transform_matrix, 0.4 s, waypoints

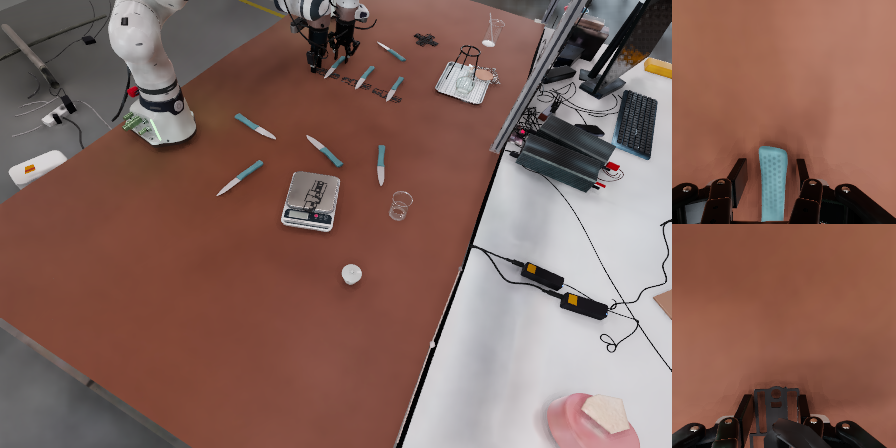R 199 82 11, -2 -1 -100, -2 100 -1, 41. L 254 206 11, -4 4 -100, 100 2 -4, 46. Camera 866 -1163 848, -21 55 -81, 88 46 8
right matrix: -0.999 -0.023 -0.022 0.199 -0.023 1.000 -0.009 0.082 0.022 -0.008 -1.000 0.011; gripper: 0.041
left matrix: -0.017 0.999 -0.036 0.254 0.999 0.018 0.036 0.206 0.037 -0.036 -0.999 0.011; gripper: 0.046

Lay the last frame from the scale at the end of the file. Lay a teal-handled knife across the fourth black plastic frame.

right matrix: -1.000 -0.007 -0.023 0.202 -0.007 1.000 -0.009 0.077 0.023 -0.009 -1.000 0.038; gripper: 0.066
left matrix: -0.005 0.999 -0.033 0.259 0.999 0.006 0.038 0.210 0.038 -0.033 -0.999 0.043
